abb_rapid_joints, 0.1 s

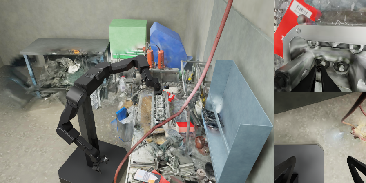R joints 23 8 -3 -79 -7 4 30, 313 -271 -328, 44 0 -90, 0 -100 0, 99. L joints 95 -44 -107 97 98 75 -66, 605 321 118, 16 29 -95, 36 -91 -21, 10. Torso joints 12. Base. Camera 990 -1182 1214, -31 77 -56, 93 37 0
T_ROB_R: MoveAbsJ [22.6,8.2,-2.6,-78.8,-7.4,4.0,30.5], vmax, fine, tool0;
T_ROB_R: g_MoveTo 99.3;
T_ROB_L: MoveAbsJ [94.7,-43.7,-107.3,97.2,97.7,74.9,-65.6], vmax, fine, tool0;
T_ROB_L: g_MoveTo 9.6;
Set_torso [11.6];
Set_base [0.0,0.0,0.0];

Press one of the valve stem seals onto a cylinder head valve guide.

T_ROB_L: MoveAbsJ [95.7,-44.1,-107.5,97.0,97.6,74.7,-66.1], vmax, fine, tool0;
T_ROB_L: g_MoveTo 4.8;
